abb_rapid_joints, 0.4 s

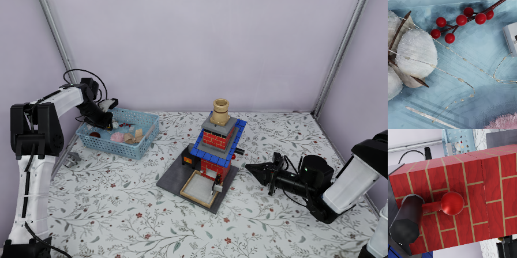R joints 28 103 17 78 -29 94, 293 -150 122, 54 83 -11, -17 -2 -99, 0. L joints 2 143 126 -54 10 23, 563 397 63, 36 -15 -92, -38 -92 1, 18. Camera -184 17 678, 77 1 -64, 1 -100 -1
T_ROB_R: MoveAbsJ [27.6,103.3,17.2,78.4,-29.3,94.3], vmax, fine, tool0;
T_ROB_R: g_MoveTo 0.0;
T_ROB_L: MoveAbsJ [2.2,142.5,126.2,-53.8,9.6,22.9], vmax, fine, tool0;
T_ROB_L: g_MoveTo 18.4;

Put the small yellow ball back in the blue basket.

T_ROB_L: MoveAbsJ [2.4,144.0,123.4,-49.2,8.8,22.6], vmax, fine, tool0;
T_ROB_L: g_MoveTo 7.0;
